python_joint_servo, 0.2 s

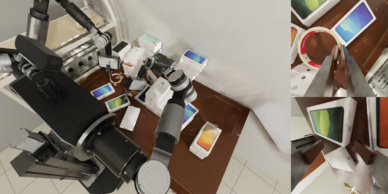R joints -7 106 137 46 -27 79 -28, 331 -8 58, -63 8 -77, 72 -31 -62, 64. L joints -50 93 -146 109 23 53 85, 365 197 121, -24 -5 -97, -47 88 8, 6. Camera -21 -430 918, 42 33 -85, 61 -79 0
right.servo_j([-0.117, 1.856, 2.382, 0.795, -0.479, 1.387, -0.493])
right.gripper.move(0.064)
left.servo_j([-0.867, 1.623, -2.545, 1.898, 0.397, 0.932, 1.478])
left.gripper.move(0.006)

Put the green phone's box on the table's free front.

right.servo_j([0.055, 1.854, 2.368, 0.992, -0.558, 1.274, -0.466])
left.servo_j([-0.931, 1.865, -2.522, 1.815, 0.363, 0.840, 1.169])
left.gripper.move(0.000)
